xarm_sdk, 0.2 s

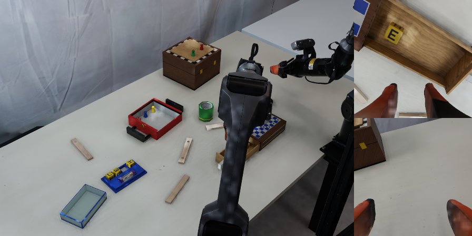R 322 -388 106, 89 -8 -45, -19 -96 -20, 71. L 243 -28 76, 14 5 -99, -52 85 -3, 26. Camera -301 715 870, 56 -54 -63, -70 -72 0
right.set_servo_cartesian([321.7, -388.4, 105.9, -156.4, -60.5, -31.9])
right.set_gripper_position(602)
left.set_servo_cartesian([243.0, -27.7, 75.9, -178.1, 8.3, -148.1])
left.set_gripper_position(222)

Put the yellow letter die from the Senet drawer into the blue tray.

right.set_servo_cartesian([321.8, -388.3, 106.0, -156.5, -60.5, -31.8])
right.set_gripper_position(608)
left.set_servo_cartesian([235.5, -37.2, 78.2, -177.0, 5.4, -136.1])
left.set_gripper_position(228)
